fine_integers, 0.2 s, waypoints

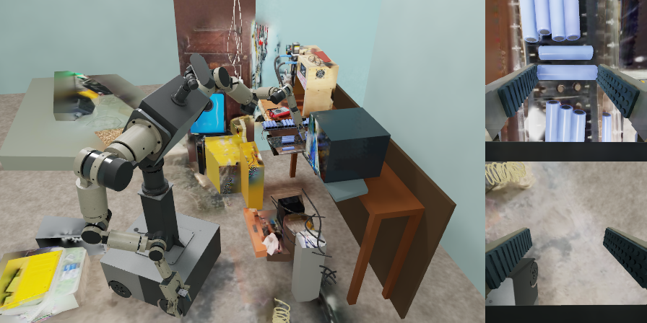R 403 -440 -237, 30 -2 -95, -2 -100 2, 76. L 621 624 73, 29 18 -94, 54 -84 0, 65. Base. Head 52 58. Camera 946 -1167 1127, -30 77 -57, 93 36 0
40272,-44003,-23746,30842,-309,4759,7560,62063,62353,7253,-28832,-8460,-5096,6468,0,0,0,9114,10138

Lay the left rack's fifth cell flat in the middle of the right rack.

40295,-43984,-23746,30840,-306,4763,7560,62055,62408,6383,-28832,-8460,-5096,5462,0,0,2,9102,10127
